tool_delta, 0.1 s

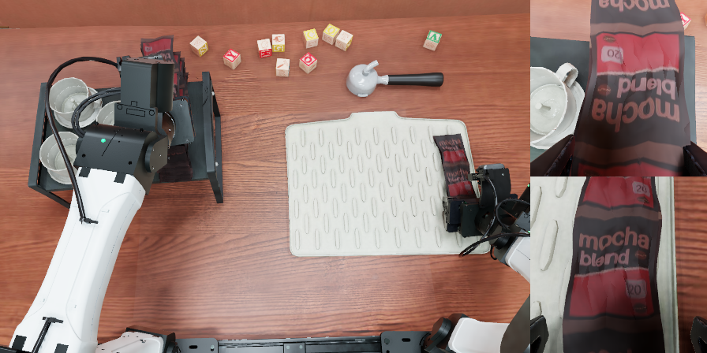R 388 870 268, -6 78 62, 100 0 9, 85. L -188 633 349, -13 77 63, 99 4 16, 57. Camera 895, -3 94 35, 100 3 0

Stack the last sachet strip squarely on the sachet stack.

R499499504500500501501 L484502508497497503459
